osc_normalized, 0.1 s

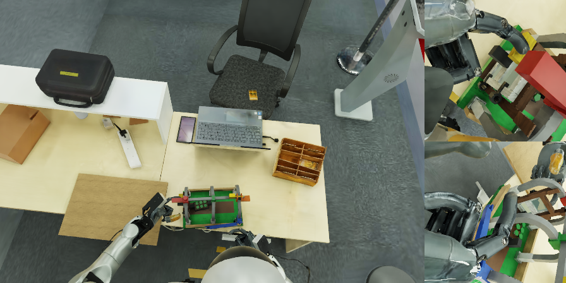R 239 -32 177, 2 99 11, 99 0 -13, 39, tips 26 105 128, 18 150 137, 2 107 74, -19 110 78, -39 109 74. L 362 184 124, -6 -98 -17, -82 -5 57, 87, tips 55 -87 126, 69 -183 122, 28 -105 68, 7 -114 72, -12 -119 68. Camera 74 43 1320, 46 1 -89, 5 -100 1

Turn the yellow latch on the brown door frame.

[0.000, 0.000, 0.000, 0.000, 0.000, 0.000, 0.12, 0.000, 0.000, 0.000, 0.000, 0.000, 0.000, 0.000, 0.000, 0.000, 0.000, 0.000, 0.000, 0.000, 0.000, 0.000, -0.002, 0.003, -0.009, 0.000, 0.000, 0.000, -0.92, 0.000, 0.000, 0.000, 0.000, 0.000, 0.000, 0.000, 0.000, 0.000, 0.000, 0.000, 0.000, 0.000, 0.000, 0.000]
